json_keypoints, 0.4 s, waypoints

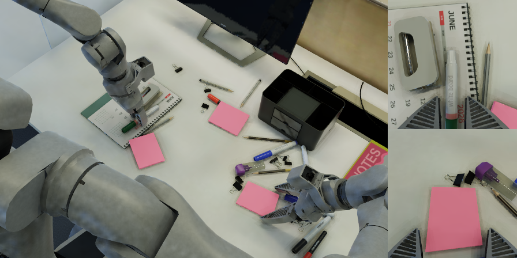R 373 -348 19, 0 57 -82, 100 1 1, 88. L 432 107 24, 17 -5 -98, -29 -96 0, 33. Camera -159 -395 1074, 50 27 -82, 48 -88 1
{"right": {"points": [373.0, -416.6, 117.6, 319.0, -348.5, 19.0, 426.6, -347.1, 19.6]}, "left": {"points": [411.3, 113.0, 142.5, 423.8, 81.6, 24.3, 439.5, 132.4, 24.4]}}

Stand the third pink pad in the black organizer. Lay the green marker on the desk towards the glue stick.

{"right": {"points": [372.8, -416.6, 117.4, 331.6, -348.5, 18.7, 413.6, -347.5, 19.3]}, "left": {"points": [411.3, 112.9, 142.5, 427.8, 94.3, 24.3, 435.6, 119.6, 24.4]}}
